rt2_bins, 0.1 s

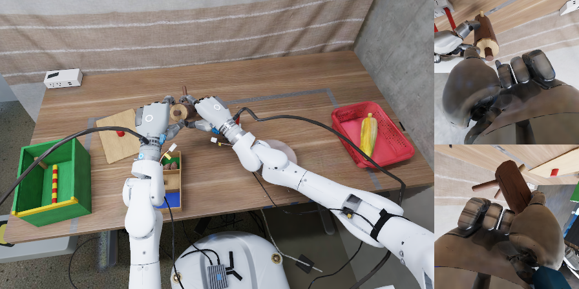R 650 90 161, 54 58 -60, -76 3 -65, 57, tips -55 -130 235, -53 -200 236, -20 -142 134, 1 -143 131, 21 -149 124. L 596 118 228, 62 -23 -75, 78 29 56, 47, tips -69 138 220, -69 196 221, -32 149 122, -11 150 120, 9 156 113. Camera 68 86 850, 53 -10 -84, -18 -98 0

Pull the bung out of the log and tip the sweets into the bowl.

0 128 128 128 128 128 128 219 128 128 128 128 128 128 128 128 128 128 128 128 128 128 128 129 128 127 128 128 128 132 128 128 128 128 128 128 128 128 128 128 128 128 128 128 128
